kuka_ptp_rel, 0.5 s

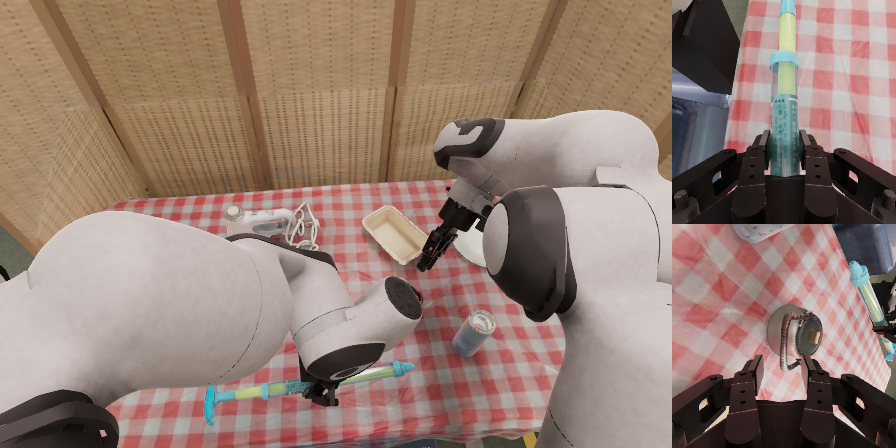R joints -4 32 -5 -100 25 96 70, 522 -237 126, -46 45 -76, -54 54 65, 36. L joints -29 6 -19 -146 20 127 152, 266 22 86, -8 44 -89, 99 17 -1, 25. Camera 39 -28 834, 65 0 -76, 1 -100 0

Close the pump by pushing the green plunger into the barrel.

R: GRIP(36.1)
L: PTP_REL {A1 -0.28, A2 0.97, A3 0.00, A4 -0.24, A5 2.00, A6 1.14, A7 0.26}
L: GRIP(0.2)
